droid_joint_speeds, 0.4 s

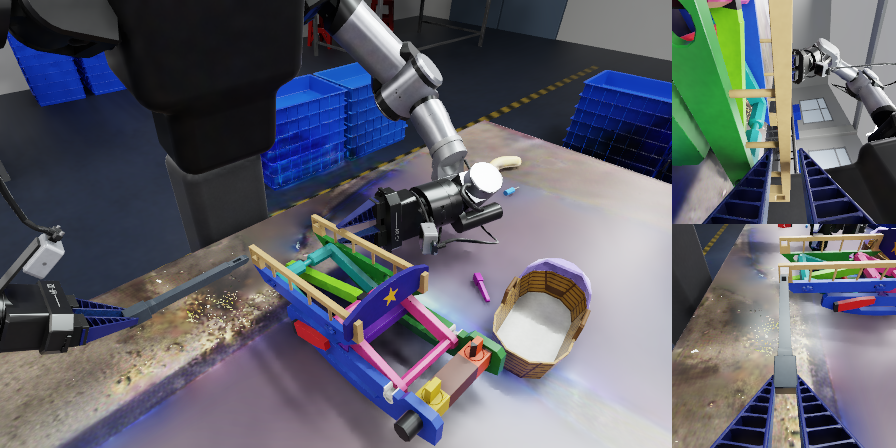R joints -30 -93 71 -84 11 -66 -56, 232 -303 93, 4 87 -49, 99 3 13, 22. L joints -40 38 -46 -50 146 89 129, 298 48 106, -22 -98 -3, -14 0 99, 28. Camera 720 -321 550, -61 51 -60, 64 77 0

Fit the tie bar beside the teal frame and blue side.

[0.00, 0.00, 0.00, 0.00, 0.00, 0.00, 0.00, 1.00, 0.00, 0.00, 0.00, -0.01, 0.00, 0.00, 0.00, 1.00]
